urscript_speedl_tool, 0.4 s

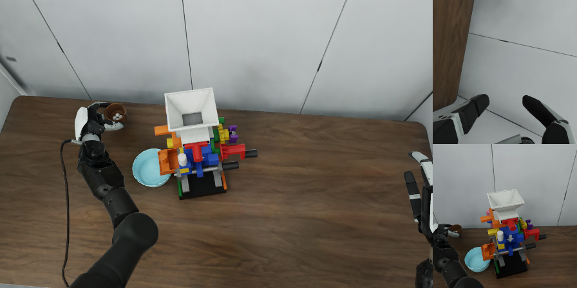R 375 630 260, -4 43 90, -21 -89 41, 39, tips -6 127 182, -7 184 178, -16 123 108, -30 128 112, -51 130 118. L -308 930 556, 70 50 51, -55 -7 83, 63, tips 52 119 170, 48 202 164, 39 129 100, 54 131 101, 76 130 103. Camera 1005, 0 90 44, 100 0 0

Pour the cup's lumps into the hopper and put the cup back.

speedl(in_tool([0.000, 0.000, 0.000, 0.00, 0.00, 0.00]), a=5) # right
rq_move(139) # right
set_thumb([0.000, 0.000, 0.000]) # right
set_index([0.000, 0.000, 0.000]) # right
set_middle([0.000, 0.000, 0.000]) # right
set_ring([0.000, 0.000, 0.000]) # right
set_little([0.000, 0.000, 0.000]) # right
speedl(in_tool([0.001, 0.001, 0.001, 0.00, 0.00, 0.00]), a=5) # left
rq_move(212) # left
set_thumb([0.000, 0.000, 0.000]) # left
set_index([0.000, 0.000, 0.000]) # left
set_middle([0.000, 0.000, 0.000]) # left
set_ring([0.000, 0.000, 0.000]) # left
set_little([0.000, 0.000, 0.000]) # left
